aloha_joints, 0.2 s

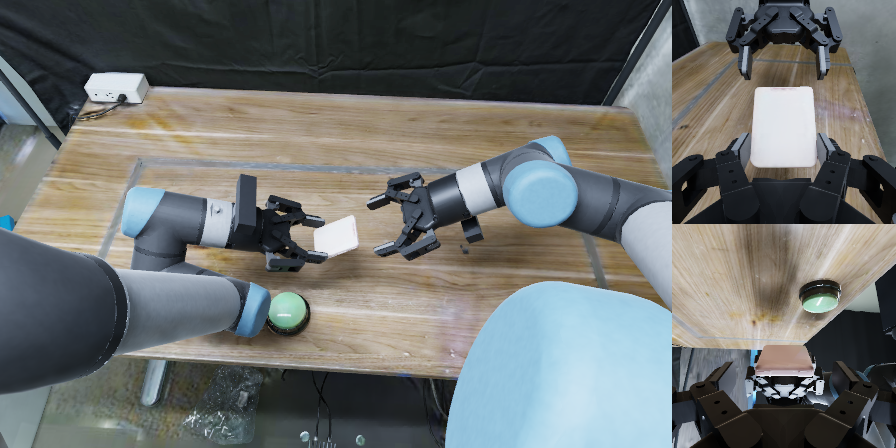R joints -197 -77 111 -87 -39 47, 489 -59 182, -12 86 -50, -99 -14 0, 85. L joints -196 -64 130 -196 -146 43, 475 39 158, 12 -90 -42, -99 -14 1, 59. Camera 104 -12 794, 54 3 -84, 5 -100 0
[-3.424, -1.122, 2.262, -3.428, -2.546, 0.753, 0.69, -3.443, -1.343, 1.934, -1.525, -0.672, 0.812, 1.00]

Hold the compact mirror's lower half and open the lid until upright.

[-3.424, -1.122, 2.261, -3.428, -2.547, 0.753, 0.55, -3.427, -1.339, 1.949, -1.560, -0.663, 0.833, 1.00]
